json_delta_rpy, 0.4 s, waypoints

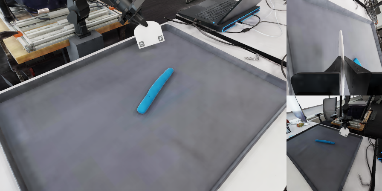R 293 141 109, 65 42 -64, 75 -20 63, 1. Camera 842 -363 466, -52 47 -71, 66 75 1

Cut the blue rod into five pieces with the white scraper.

{"arm": {"position": {"x": 79.1, "y": -73.3, "z": 18.9}, "rotation": {"roll": 4.6, "pitch": 13.1, "yaw": -16.6}, "grip": 0.00}}
